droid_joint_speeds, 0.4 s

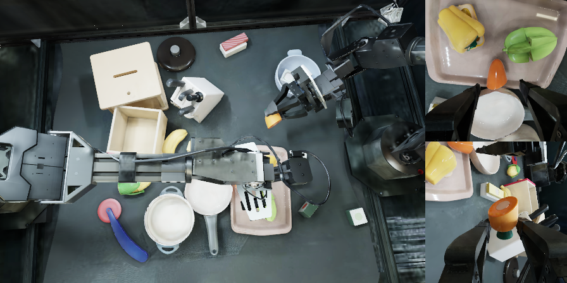R joints -58 -4 57 80 66 151, 99 -170 131, -39 81 -44, 13 52 84, 28. L joints -4 47 -39 -3 77 -10, -53 -100 72, -5 -10 -99, -99 -9 6, 49. Camera -97 -12 714, 24 -3 -97, -9 -100 1

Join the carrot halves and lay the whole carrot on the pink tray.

[0.01, 0.01, 0.00, 0.00, 0.00, -0.01, 1.00, 0.01, 0.01, 0.04, -0.02, -0.04, 0.03, 0.29]
